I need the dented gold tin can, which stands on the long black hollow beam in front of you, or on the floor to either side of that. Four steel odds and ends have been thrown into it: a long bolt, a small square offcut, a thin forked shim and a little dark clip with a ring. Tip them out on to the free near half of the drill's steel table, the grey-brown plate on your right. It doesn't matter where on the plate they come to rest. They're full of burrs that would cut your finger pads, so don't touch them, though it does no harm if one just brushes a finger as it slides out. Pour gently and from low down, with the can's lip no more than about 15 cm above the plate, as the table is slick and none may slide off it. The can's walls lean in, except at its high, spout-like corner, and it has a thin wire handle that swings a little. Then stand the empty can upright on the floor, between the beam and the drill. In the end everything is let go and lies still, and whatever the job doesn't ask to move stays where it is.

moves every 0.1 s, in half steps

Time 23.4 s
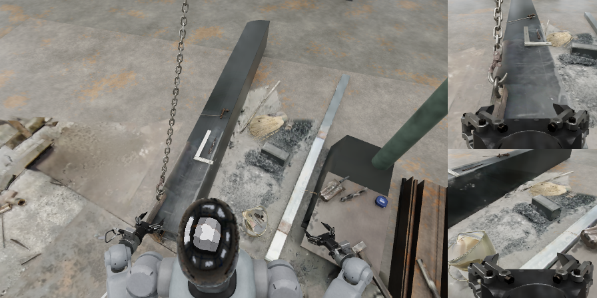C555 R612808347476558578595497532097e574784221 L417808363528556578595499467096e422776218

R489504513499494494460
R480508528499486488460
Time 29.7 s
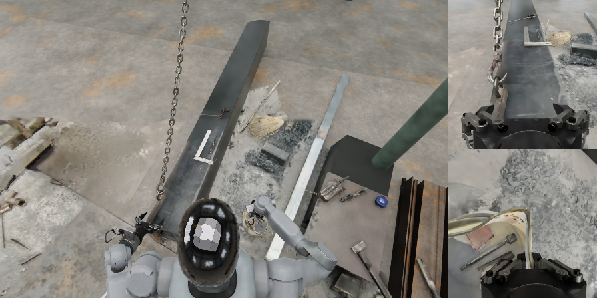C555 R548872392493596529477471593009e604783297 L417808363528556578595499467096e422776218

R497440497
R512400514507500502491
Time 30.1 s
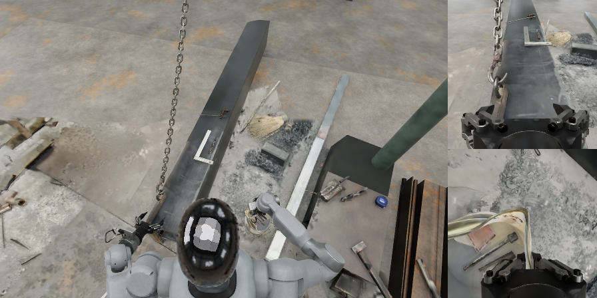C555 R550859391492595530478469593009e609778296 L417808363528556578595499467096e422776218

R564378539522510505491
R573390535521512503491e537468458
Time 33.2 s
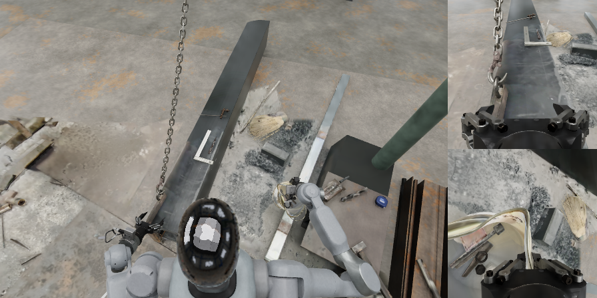C555 R594806405500581558506442581009e626758277 L417808363528556578595499467096e422776218

R587420527519516503492
R595416523521518503492e503494472
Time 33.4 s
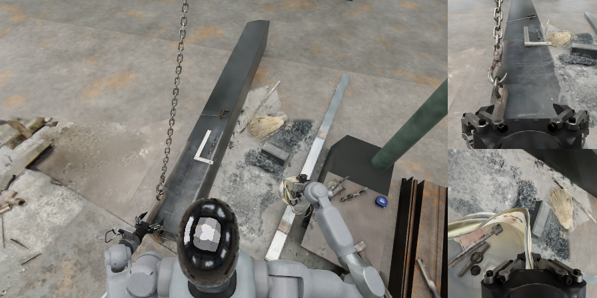C555 R601799408502577564511437577009e627755274 L417808363528556578595499467096e422776218

R599416522521520501492e498504476
R581430519518516499492
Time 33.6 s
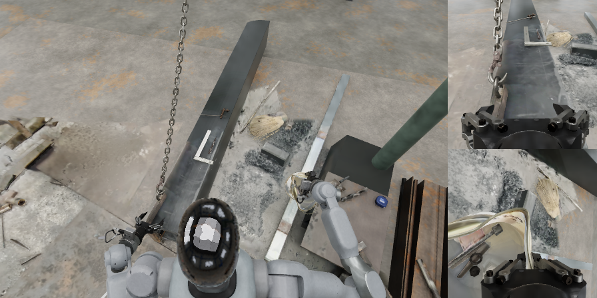C555 R613790410508571570517430570009e627756271 L417808363528556578595499467096e422776218

R565444512515514500492
R561456505512512499492
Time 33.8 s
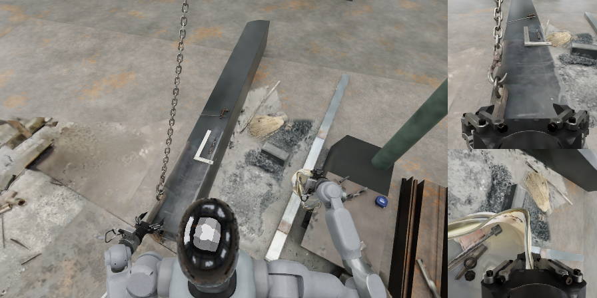C555 R619785411511568572520427566009e627755270 L417808363528556578595499467096e422776218

R566458506512512499492
R569458505510512498492
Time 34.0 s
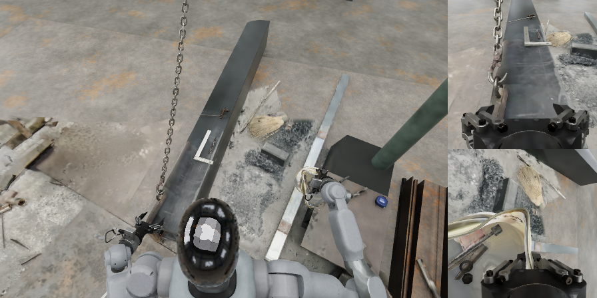C555 R624782411513566574522426563009e627756269 L417808363528556578595499467096e422776218

R571462503510512498492e495512497
R572468500507510496492e493514496
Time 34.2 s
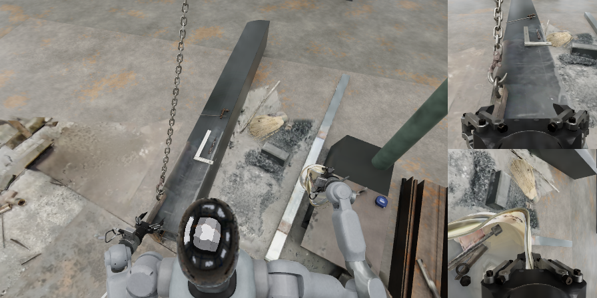C555 R632778411517564575523423559009e626756268 L417808363528556578595499467096e422776218

R572474500508512498492
R574482498506512499492
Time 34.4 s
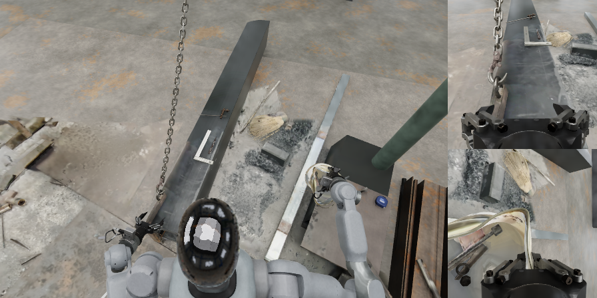C555 R639776411521562576525422557009e626757268 L417808363528556578595499467096e422776218

R576486497506512499492
R578488497505512497492
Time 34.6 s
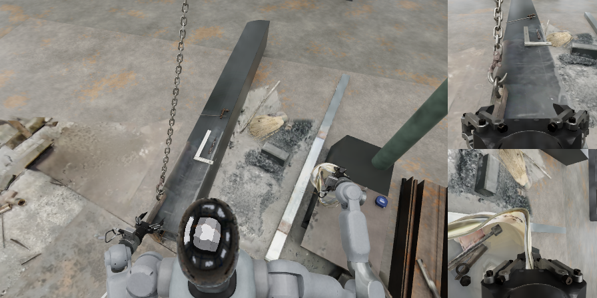C555 R645776411523561576527421556009e626757267 L417808363528556578595499467096e422776218

R576488497505512497492
R575492495503510497492
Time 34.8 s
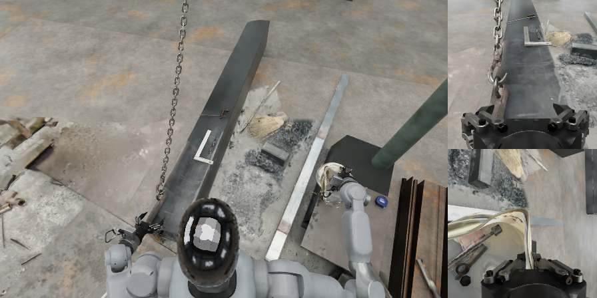C555 R654775410527560575529420553009e626757267 L417808363528556578595499467096e422776218

R575494493503510497492
R579494492503512497492
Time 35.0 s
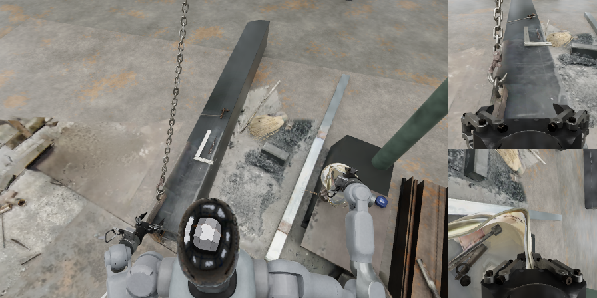C555 R661775409530559575530420551009e626757267 L417808363528556578595499467096e422776218

R577494493503512497492
R577494493505510497492
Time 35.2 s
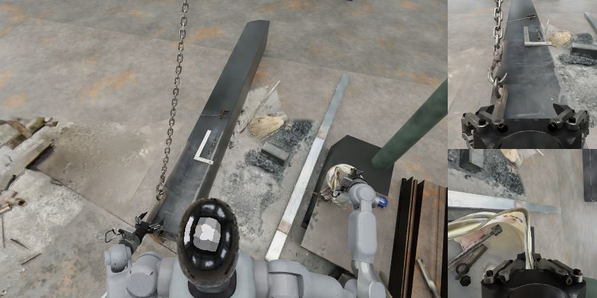C555 R668776408533559574531419550009e626757267 L417808363528556578595499467096e422776218

R577490493505510497492
R578492490505512497492
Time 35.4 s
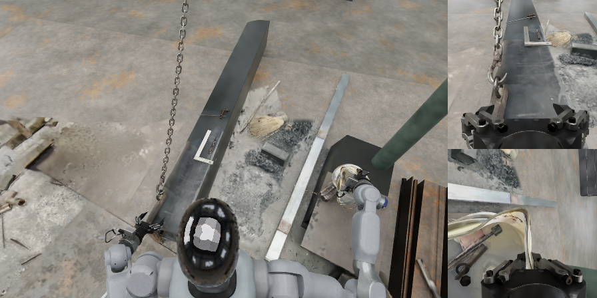C555 R674776408536557574532418548009e626757267 L417808363528556578595499467096e422776218

R576496491505512497492
R576494491505510497492
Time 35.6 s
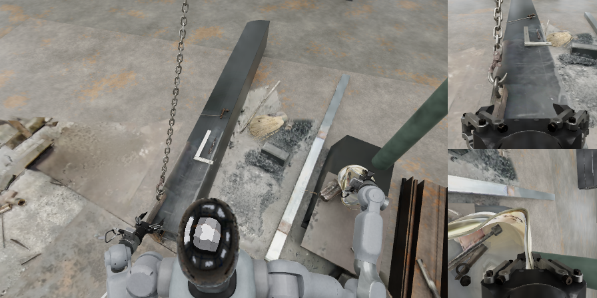C555 R683776406540556573534417545009e626757268 L417808363528556578595499467096e422776218

R574496489505510497492
R573500488505510497492
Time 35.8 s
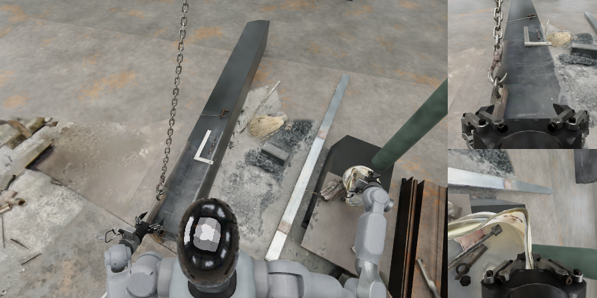C555 R690777405543555572534416543009e626757268 L417808363528556578595499467096e422776218

R573498488507510494492
R573502486509510494492
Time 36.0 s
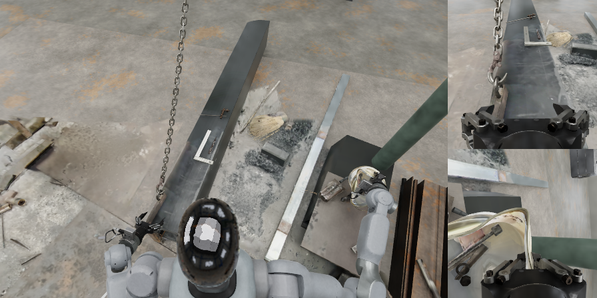C555 R698778403546552572534415540009e626758269 L417808363528556578595499467096e422776218

R573506486509510496492
R570506484511510493492
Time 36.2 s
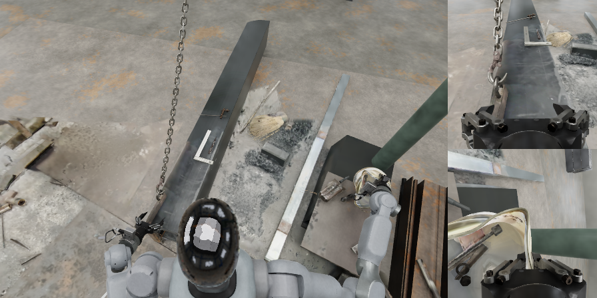C555 R703779402549550572534414537009e625759269 L417808363528556578595499467096e422776218

R570504482512512491492
R562512478516510490492
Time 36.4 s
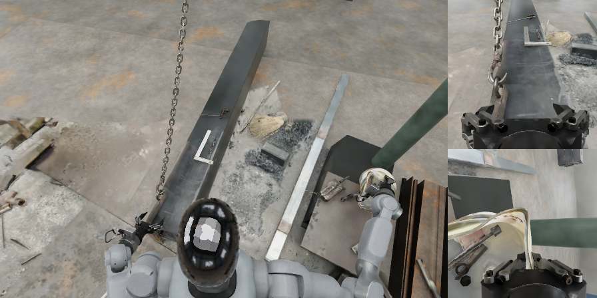C555 R712780400554544572532410531009e624761269 L417808363528556578595499467096e422776218

R552518476517508487492
R536516480514506490492
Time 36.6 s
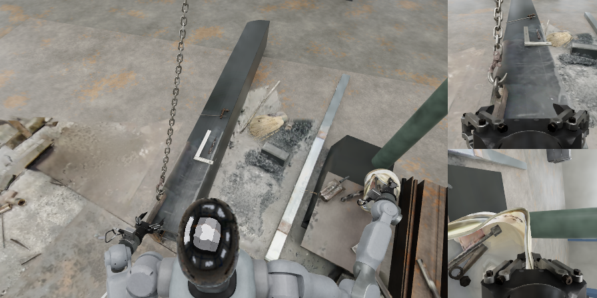C555 R716781398557539572529408526009e622764268 L417808363528556578595499467096e422776218

R515514480517504487492
R505506480524502481492
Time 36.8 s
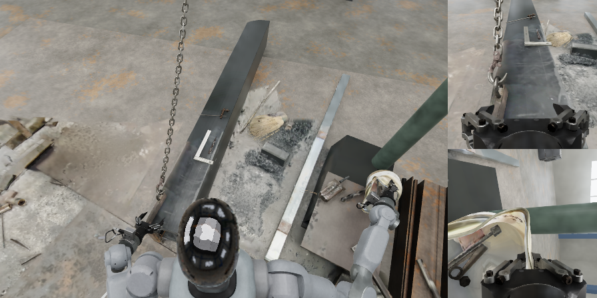C555 R718784395561530574524405518009e619768266 L417808363528556578595499467096e422776218

R499510482521502484492
R491506488515500488492
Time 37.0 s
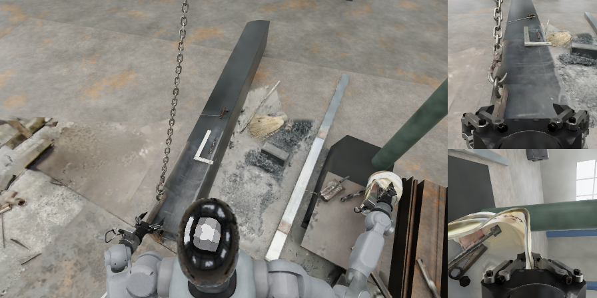C555 R718786393563523575520403513009e616772263 L417808363528556578595499467096e422776218

R487494491514500488492
R488486495512498491492
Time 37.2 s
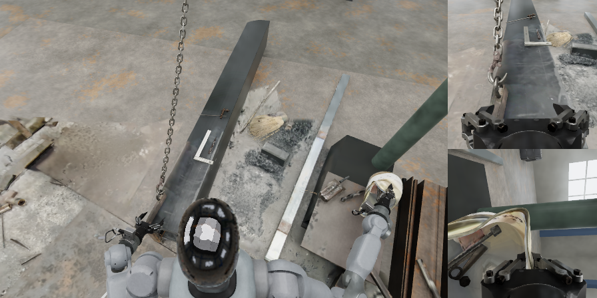C555 R717787391563518575517402509009e614775262 L417808363528556578595499467096e422776218

R489486497510498491492
R491486496510500491492
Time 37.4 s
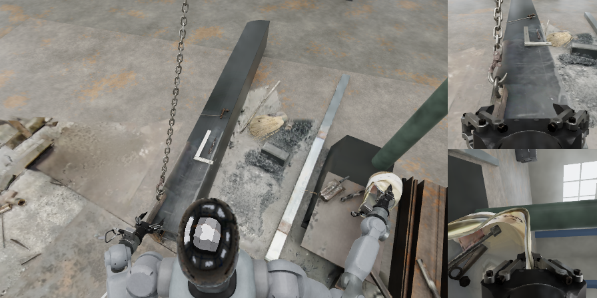C555 R717787390564514576515401506009e613776261 L417808363528556578595499467096e422776218

R489488497511500493492
R489488499511498493492
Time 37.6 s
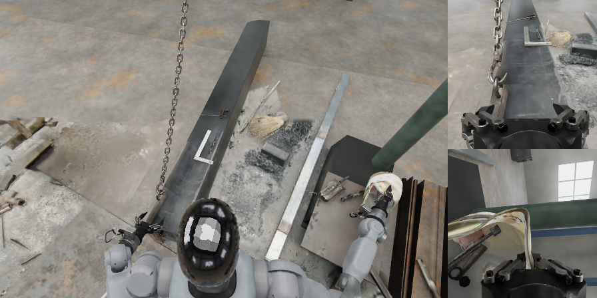C555 R716787390564512576513401504009e612777261 L417808363528556578595499467096e422776218

R490486501508498492492
R496488501505500495491
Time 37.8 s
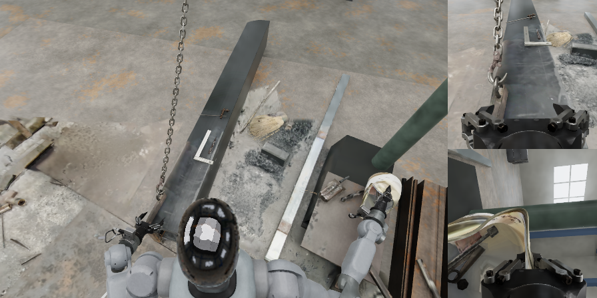C555 R715787389564509576511401502010e611778260 L417808363528556578595499467096e422776218

R498488500
R499484502
